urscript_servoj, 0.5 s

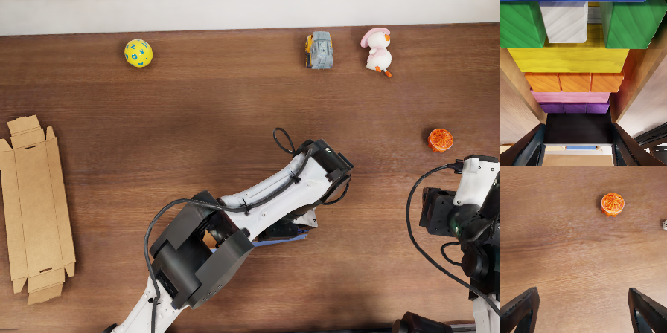R joints -19 47 43 -44 -6 -8, 243 -316 190, 65 -11 -75, -16 -99 0, 68. L joints -53 129 102 -89 -15 27, 235 15 72, -6 48 -87, -99 -13 0, 50. Camera 33 30 896, 37 -1 -93, -3 -100 0
servoj([-0.3316, 0.8287, 0.7498, -0.7703, -0.1110, -0.1390]) # right
rq_move(82) # right
servoj([-0.9261, 2.2591, 1.7858, -1.5484, -0.2598, 0.4677]) # left
rq_move(127) # left

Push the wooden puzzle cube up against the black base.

servoj([-0.9261, 2.2597, 1.7858, -1.5485, -0.2607, 0.4677]) # left
rq_move(88) # left
